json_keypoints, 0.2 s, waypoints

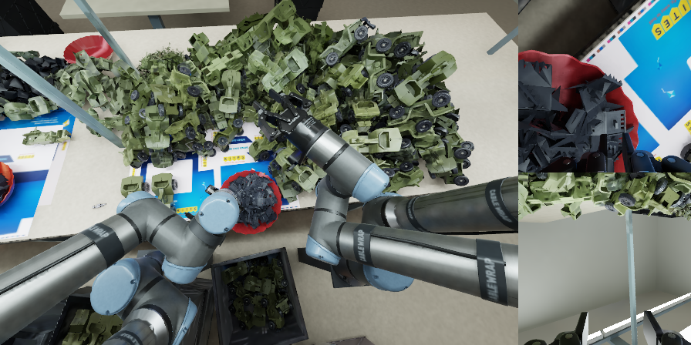R 405 -38 402, 76 65 0, -65 76 0, 52. L 239 99 110, 35 10 -93, 55 78 29, 17. Camera 70 2 759, 37 -4 -93, -6 -100 2
{"right": {"points": [314.3, -115.9, 402.1, 428.8, -64.9, 402.0, 381.5, -10.1, 401.9]}, "left": {"points": [197.7, 86.8, 222.1, 249.4, 113.5, 115.6, 229.2, 85.1, 104.9]}}

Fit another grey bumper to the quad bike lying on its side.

{"right": {"points": [314.3, -115.9, 402.4, 428.8, -65.0, 402.2, 381.5, -10.1, 402.1]}, "left": {"points": [208.6, 114.1, 194.8, 262.7, 124.3, 86.6, 241.0, 95.1, 79.3]}}
